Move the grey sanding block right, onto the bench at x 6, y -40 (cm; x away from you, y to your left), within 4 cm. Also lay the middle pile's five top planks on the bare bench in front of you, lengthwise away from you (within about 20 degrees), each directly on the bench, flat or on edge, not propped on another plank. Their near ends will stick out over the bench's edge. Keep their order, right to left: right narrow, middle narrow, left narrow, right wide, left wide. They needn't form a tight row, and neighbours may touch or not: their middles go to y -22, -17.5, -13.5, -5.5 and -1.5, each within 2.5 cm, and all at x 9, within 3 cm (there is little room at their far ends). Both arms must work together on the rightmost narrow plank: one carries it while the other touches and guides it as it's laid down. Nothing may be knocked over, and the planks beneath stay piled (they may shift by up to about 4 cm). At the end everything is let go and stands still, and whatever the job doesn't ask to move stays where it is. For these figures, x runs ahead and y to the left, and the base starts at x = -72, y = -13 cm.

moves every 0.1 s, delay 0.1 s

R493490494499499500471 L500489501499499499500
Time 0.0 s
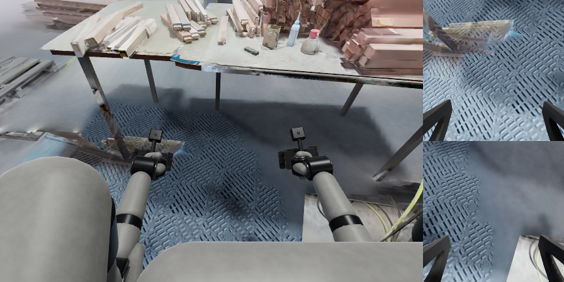C546 R582659383510565575598481503089e575607265 L447661382488568572598520498089e457606266

R487482487498498501471 L499479502498498498500
R484474485498497501483 L499470504499498498500
R486479482497497501500 L495470504499497499500
R486482480497497501500 L494468506500497499500
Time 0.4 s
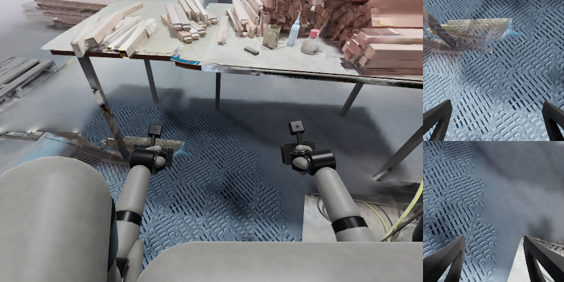C546 R577649381507565575598482506059e576607262 L448655381488571570598518499089e457606266

R485481481497497501500e498505487 L495464508500497499500
R485479482497497501500e497504490 L495463509500497499500
R483479483497497501500 L496463509500497499500e505496512
R481478484497496501500 L496463509500497498500e506496513
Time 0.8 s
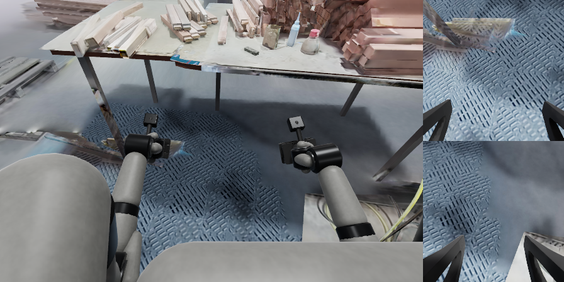C546 R571639374504568573598483511059e576608258 L446645381486573567599517502089e456605268

R483478484497497501500 L500464509501498497500
R484478483497497502500 L499463509501498498500
R483479483497497502500 L500464508500498498500
R484478483498497501500 L500463509500498498500
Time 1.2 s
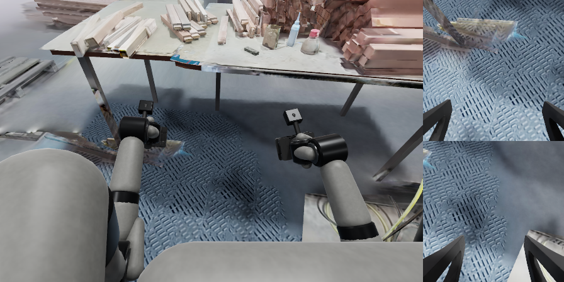C546 R563629368499570571598486516059e576609257 L445633382485575565599515505089e458603272

R484478484498497501500 L499463510501498497500
R484476484497496501500 L499463509501498497500
R483477484497496501500 L499463508500497498500
R483473487499497501500 L500463508500498498500
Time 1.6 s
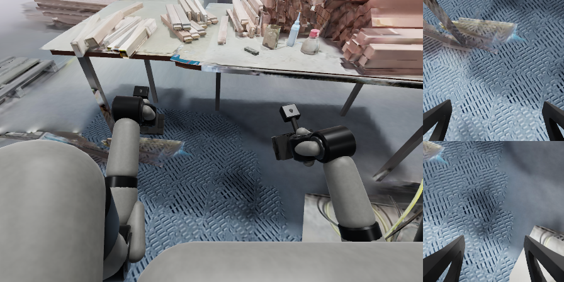C546 R556619360494573568597488522059e576608258 L445621383486577562599512508089e458599278

R483474486499497501500 L500462509500498498500
R482474486498497501500 L499462508500498498500
R486474487499496501500 L500463508501498498500
R494480490497499499500 L500473505
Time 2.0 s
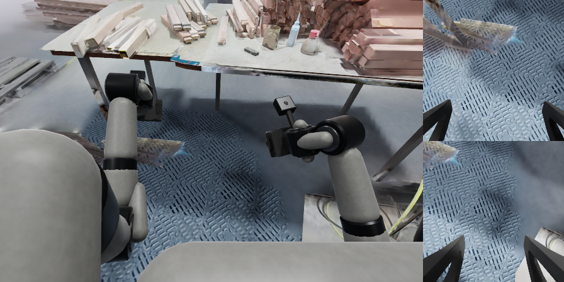C546 R549612356489573567596490526059e576607260 L445611385486577562599510511089e459596283

R490479488496499500500 L500472505500498498500
R487479489497496501500 L499469505499497498500
R492481489497499500500 L499476503499498498500
R491479490497498500500 L499470505499498499500
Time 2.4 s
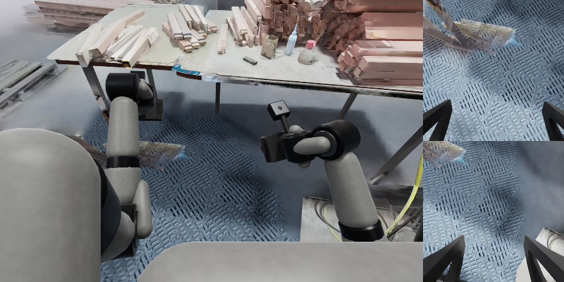C546 R544615353486575565595491530059e576608258 L445613386486578561599508513089e461596284

R494485489498500500500 L498479504
R491481490497499500500 L498473505500498499500
R495486490498500500500 L498478504
R492481491498498500500 L498476503499498499500
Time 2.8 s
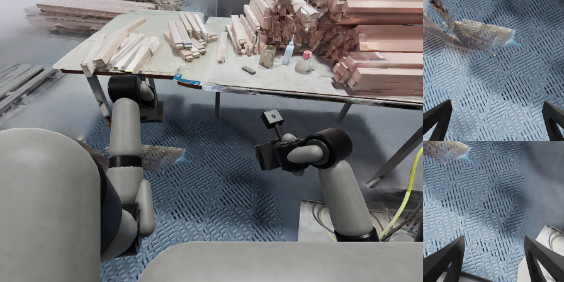C546 R541619350485576563595493531059e575609256 L445616387486579560599507514089e462596285

R496486492499499500500 L498483502
R491482490498498500500 L498477503499498499500
R496488491 L498481503
R491482490498498500500 L498475504500498499500
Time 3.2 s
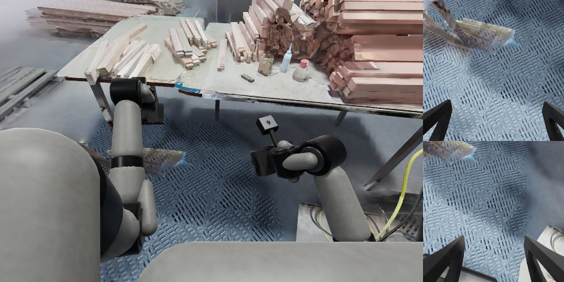C546 R538622347483577561594494534059e575610253 L445619387486580558599506515089e463596285

R496486492500500500500 L498481504
R491481490498499500500 L498475504499498499500
R496487490498500499500 L498480504
R491482490498498500500 L498474504500498499500e508471506
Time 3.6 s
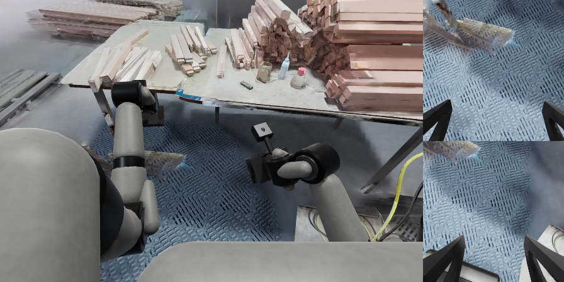C546 R535626344482578560593494536059e575610250 L444622387486581557598505517089e464596286

R495487493 L498479504e508476504
R491482491498498500500 L502473506500498497500
R495487492499499500500 L502481504
R491483489498498500500 L500475505
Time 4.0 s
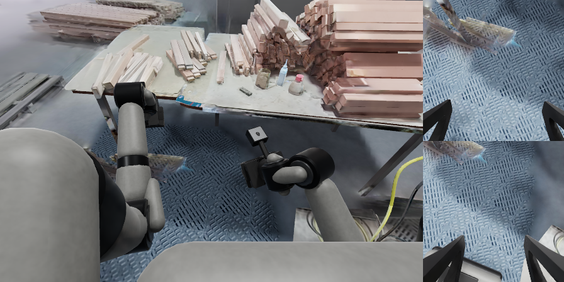C546 R531627341479578559592496538059e574610249 L444624388486582556598504519089e466596286

R496488491 L500479505
R491481488499499501500 L499473506500498499500
R487477488497498501500 L499467507499497498500
R491481489499499501500 L499471506
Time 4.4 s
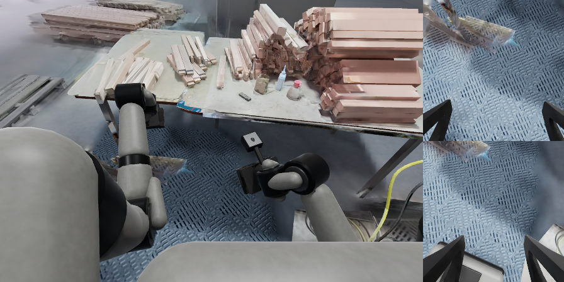C546 R526630336477580555591497542059e573611247 L444626388486583554598502521089e467595287

R493478490500499500500 L500468507
R488477487497498500500 L499468505499498498500
R491481488498498500500 L499475504
R492479490499499501500 L499469507
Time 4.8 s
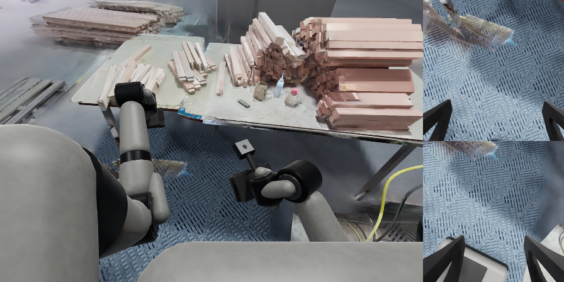C546 R523631333475580554590499543059e572611245 L443626389487584553597501522089e468594289

R495486492 L500479505
R498492495 L499485504
R502498499 L499490504
R502501499 L499494504
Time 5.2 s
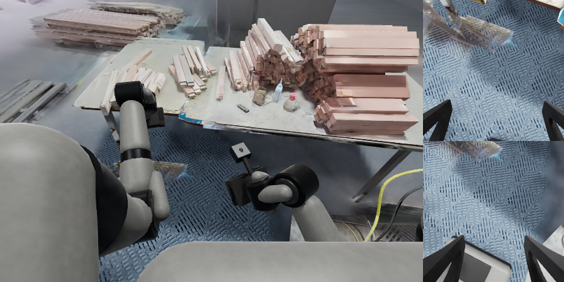C546 R520632331473580554589500545059e572611243 L444627389487584552597501523089e468593290

R503502499 L499495504
R503502499 L499495504
R502501499 L500495503
L500495502
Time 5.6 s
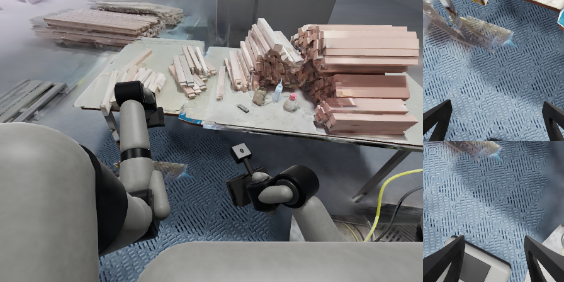C546 R521633331473580553590500544059e572611243 L443627390487584553597501523089e468593290

L500497501
L499498500
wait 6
B505499501
B509498501
B514497500
B518496500
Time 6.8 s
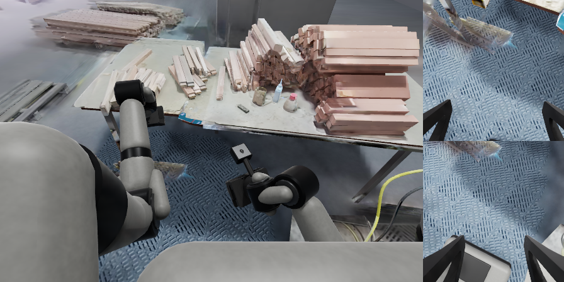C546 R521633331474580553590500544059e572611243 L443626390487584553597501523089e468593290

B519495500
B519495500
B519495500
B519495500
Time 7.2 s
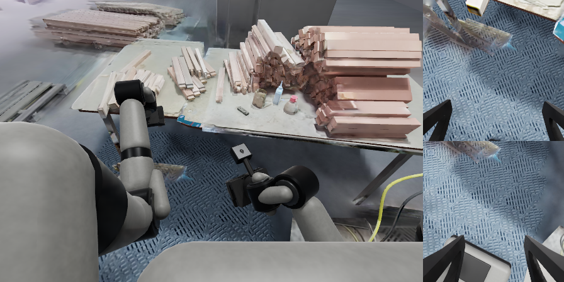C546 R521633331474580553590500544059e572611243 L443626390487584553597501523089e468593290

B519495500
B519495500
B519495500
B519495500
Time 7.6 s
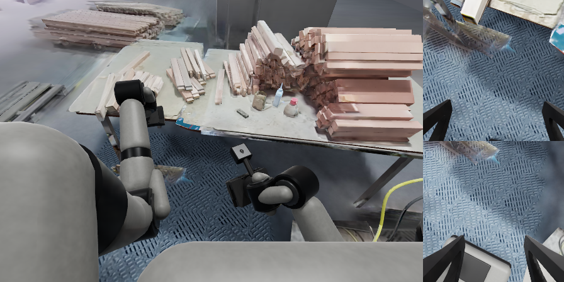C546 R521633331474580553590500544059e572611243 L443626390487584553597501523089e468593290

B519495500
B519495500
B519495500
B519495500
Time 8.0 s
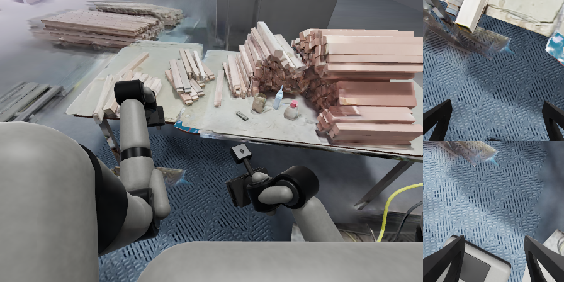C546 R521633331474580553590500544059e572611243 L443626390487584553597501523089e468593290

B519495500
B519494500
B519494500
B519494500
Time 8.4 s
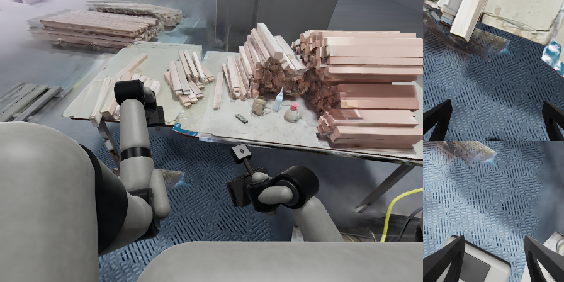C546 R521633331474580553590500544059e572611243 L443626390487584553597501523089e468593290

B519495500
B519495500
B519495500
B519495500
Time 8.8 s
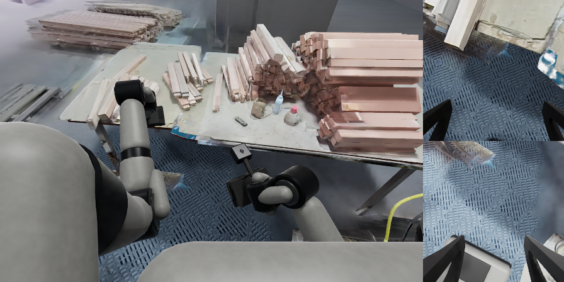C546 R521633331474580553590500544059e572611243 L443626390487584553597501523089e468593290

B519495500
B519495500
B519495500
B519495500
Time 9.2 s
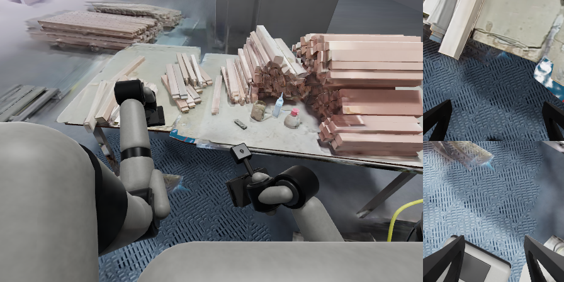C546 R521633331474580553590500544059e572611243 L443626390487584553597501523089e468593290

B518495500
B518495500
B518495500
B519495500
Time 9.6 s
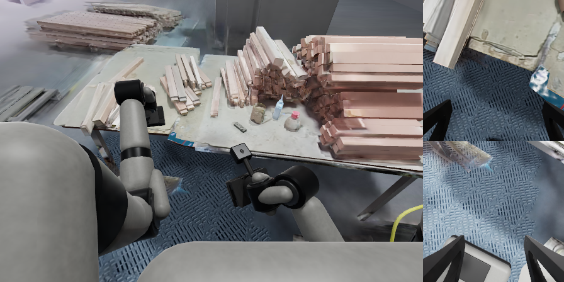C546 R521633331474580553590500544059e572611243 L443626390487584553597501523089e468593290

B519495500
B519495500
B519495500
B519495500
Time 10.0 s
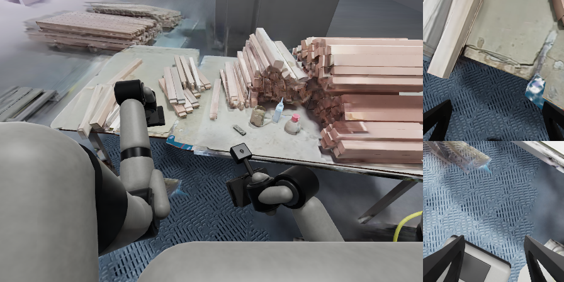C546 R521633331474580553590500544059e572611243 L443626390487584553597501523089e468593290

B519495500
B519495500
B519495500
B519495500
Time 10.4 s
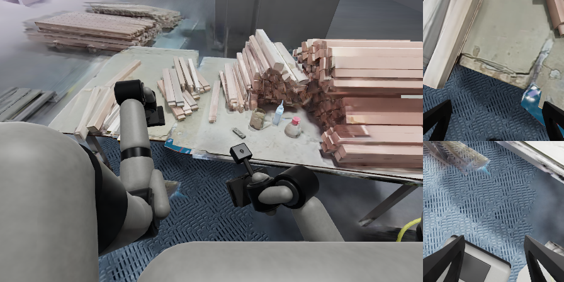C546 R521633331474580553590500544059e572611243 L443626390487584553597501523089e468593290

B519494500
B519494500
B519494500
B519495500
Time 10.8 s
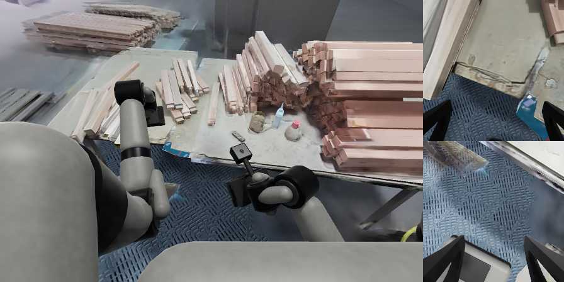C546 R521633331474580553590500544059e572611243 L443626390487584553597501523089e468593290

B519495500
B519495500
B519495500
B519495500
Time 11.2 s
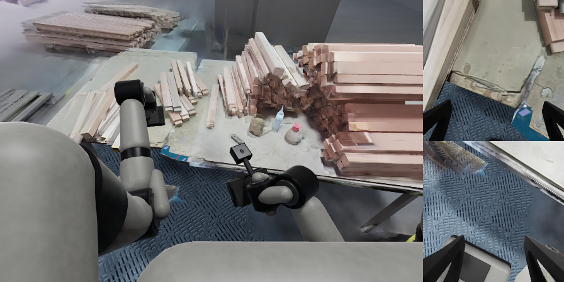C546 R521633331474580553590500544059e572611243 L443626390487584553597501523089e468593290

B519495500
B519495500
B519495500
B519495500
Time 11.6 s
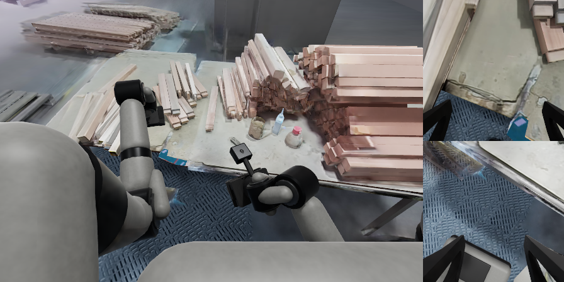C546 R521633331474580553590500544059e572611243 L443626390487584553597501523089e468593290

B519495500
B519495500
B519495500
B519495500
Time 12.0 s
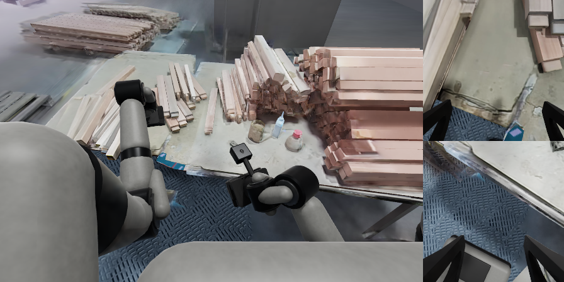C546 R521633331474580553590500544059e572611243 L443626390487584553597501523089e468593290

B519495500
B519495500
B519495500
B519495500
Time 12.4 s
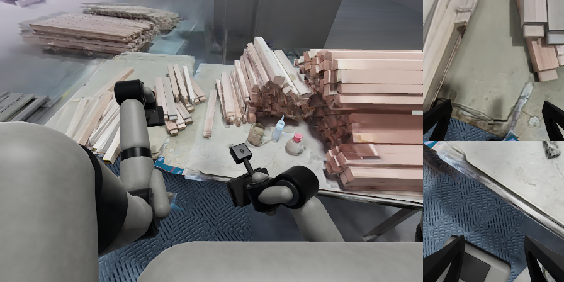C546 R521633331474580553590500544059e572611243 L443626390487584553597501523089e468593290

B519494500
B519494500
B519494500
B519495500
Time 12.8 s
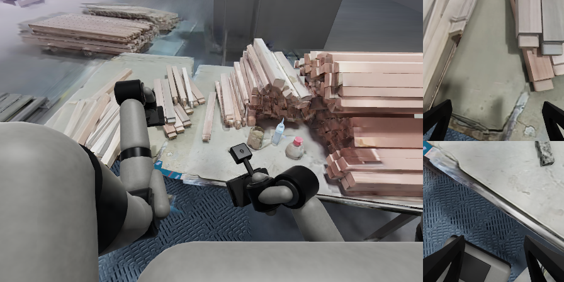C546 R521633331474580553590500544059e572611243 L443626390487584553597501523089e468593290

B519495500
B519495500
B519495500
B519495500
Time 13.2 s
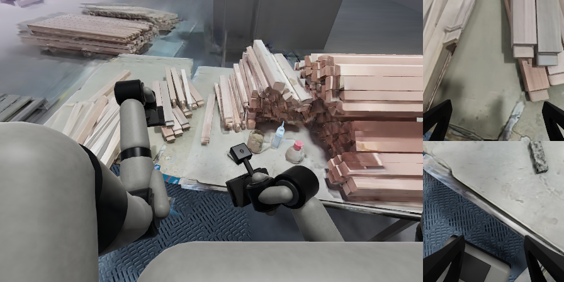C546 R521633331474580553590500544059e572611243 L443626390487584553597501523089e468593290

B519495500
B518495500
B518495500
B518495500
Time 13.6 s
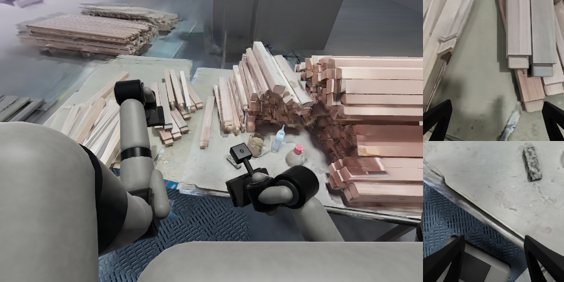C546 R521633331474580553590500544059e572611243 L443626390487584553597501523089e468593290

B519495500
B519495500
B519495500
B519495500
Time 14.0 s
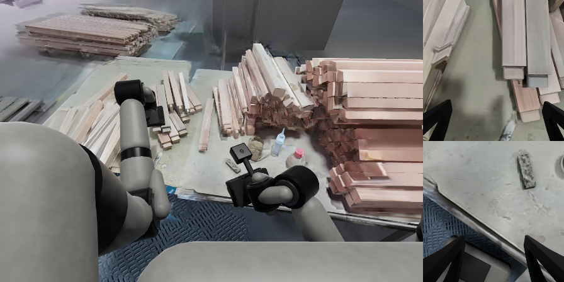C546 R521633331474580553590500544059e572611243 L443626390487584553597501523089e468593290

B519495500
B519495500
B519495500
B519495500
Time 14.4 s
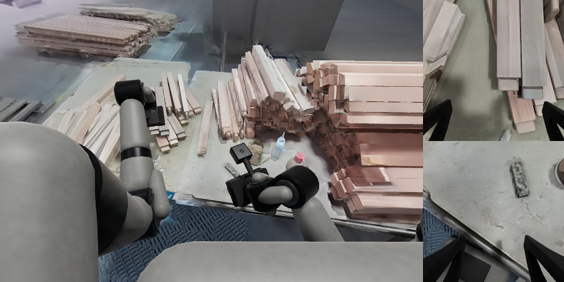C546 R521633331474580553590500544059e572611243 L443626390487584553597501523089e468593290

B519495500
B519495500
B519494500
B519494500
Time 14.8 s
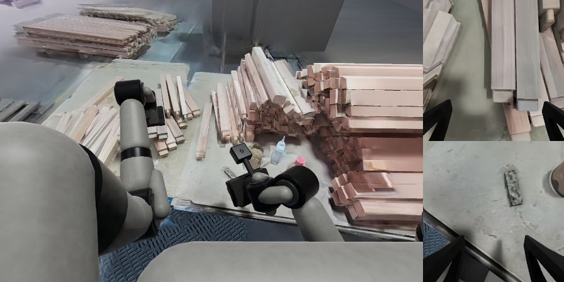C546 R521633331474580553590500544059e572611243 L443626390487584553597501523089e468593290

B519494500
B519495500
B519495500
B519495500
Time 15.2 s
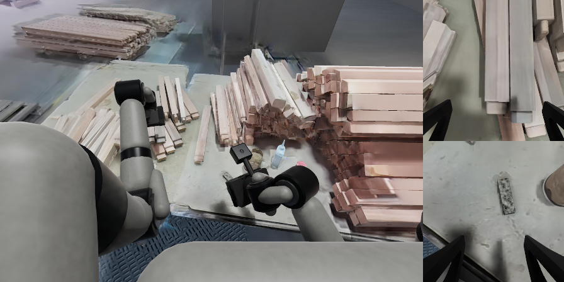C546 R521633331474580553590500544059e572611243 L443626390487584553597501523089e468593290

B519495500
B519495500
B519495500
B519495500
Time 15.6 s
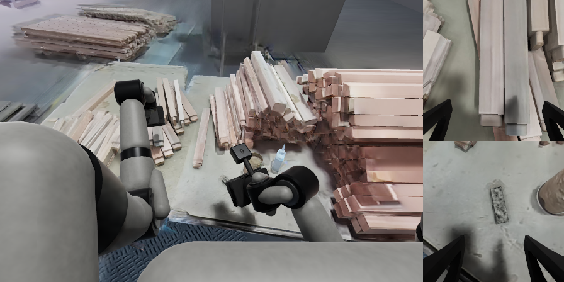C546 R521633331474580553590500544059e572611243 L443626390487584553597501523089e468593290

B519495500
B519495500
B514496500
B509497500
